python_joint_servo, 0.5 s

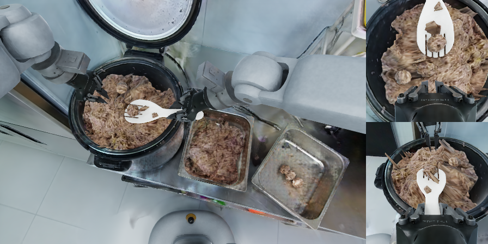R joints -112 -66 77 104 109 -21 -22, 456 83 324, 15 64 -75, 97 -24 -1, 32. L joints 99 54 -44 -86 -57 -6 64, 517 290 310, 10 -20 -97, -96 25 -15, 16. Camera 180 52 876, 40 -1 -91, -4 -100 0
right.servo_j([-1.955, -1.157, 1.340, 1.812, 1.908, -0.369, -0.383])
right.gripper.move(0.032)
left.servo_j([1.733, 0.945, -0.770, -1.494, -0.988, -0.111, 1.110])
left.gripper.move(0.016)

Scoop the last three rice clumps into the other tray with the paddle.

right.servo_j([-1.935, -1.193, 1.313, 1.774, 1.928, -0.371, -0.413])
right.gripper.move(0.000)
left.servo_j([1.767, 0.958, -0.782, -1.454, -0.994, -0.123, 1.116])
